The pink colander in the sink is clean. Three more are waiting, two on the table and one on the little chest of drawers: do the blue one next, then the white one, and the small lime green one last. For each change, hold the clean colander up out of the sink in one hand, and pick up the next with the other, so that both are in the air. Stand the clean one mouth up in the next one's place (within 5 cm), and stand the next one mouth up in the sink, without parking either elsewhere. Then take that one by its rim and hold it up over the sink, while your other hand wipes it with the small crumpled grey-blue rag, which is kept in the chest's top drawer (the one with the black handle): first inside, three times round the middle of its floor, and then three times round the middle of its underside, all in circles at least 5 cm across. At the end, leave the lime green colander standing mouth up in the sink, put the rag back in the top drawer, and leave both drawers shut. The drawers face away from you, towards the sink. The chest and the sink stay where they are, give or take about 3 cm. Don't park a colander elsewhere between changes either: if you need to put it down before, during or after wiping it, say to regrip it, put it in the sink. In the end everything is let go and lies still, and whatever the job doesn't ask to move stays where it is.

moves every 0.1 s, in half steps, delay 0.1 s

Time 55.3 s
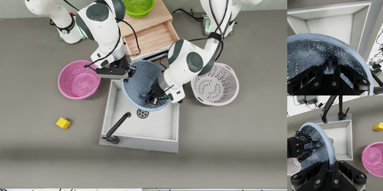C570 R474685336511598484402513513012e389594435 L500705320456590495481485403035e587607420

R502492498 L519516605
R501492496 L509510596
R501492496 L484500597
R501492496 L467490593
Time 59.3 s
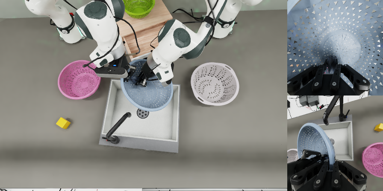C570 R474683335513598483402515512012e389594436 L486696339453588497480485403035e588601428

R499510506 L477512419500496492490
R499510506 L498520411500496492490
R499510506 L517528407500496492490
R499508504 L522528419500496492490
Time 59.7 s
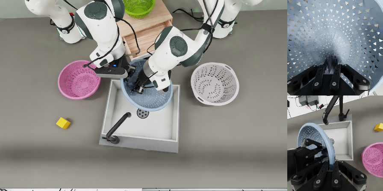C570 R474683335513598483402515513012e389594436 L483695329453588497480486403034e585606423

R500506502 L545536430500498492490
L560542444497500493490
L556538459497500493490
L565542484
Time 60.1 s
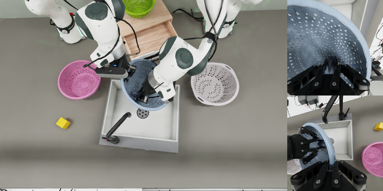C570 R474684336512598484402514512012e389594436 L489698319454589496481486403034e585610418

L574546509
L565544521
R503496497 L566540544
R503494497 L565536566
